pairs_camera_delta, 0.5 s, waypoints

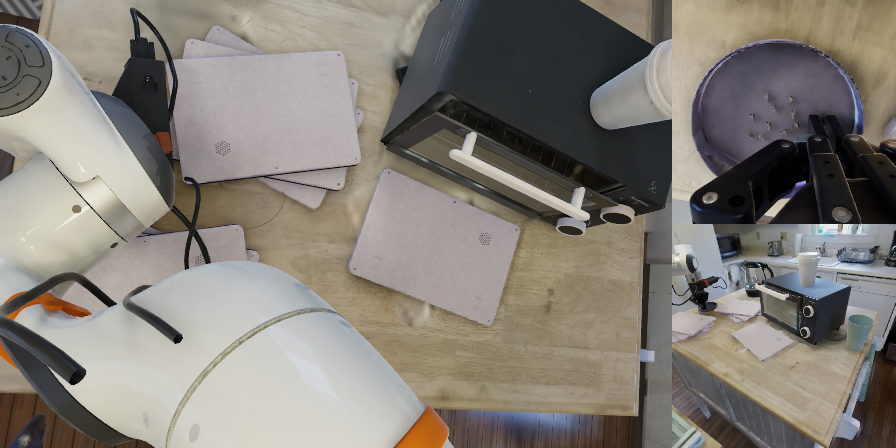R -320 -77 668, -26 8 96, 13 99 -4, 8. Camera 735, 26 -8 -96

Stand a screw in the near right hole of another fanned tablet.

position x=+9 y=-2 z=-22 rotation rx=-0.1 ry=+0.5 rz=+0.1 grip=-7
